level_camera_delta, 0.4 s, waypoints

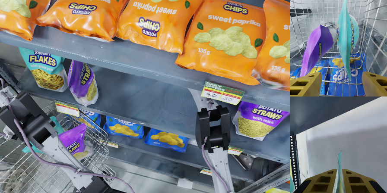R 63 792 736, -51 -38 77, 82 5 57, 4. L -440 1101 421, 11 99 -5, -77 12 63, 47. Camera 1059, 0 89 45, 100 0 0

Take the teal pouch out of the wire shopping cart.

R502494500501500501496 L490501505502499504499
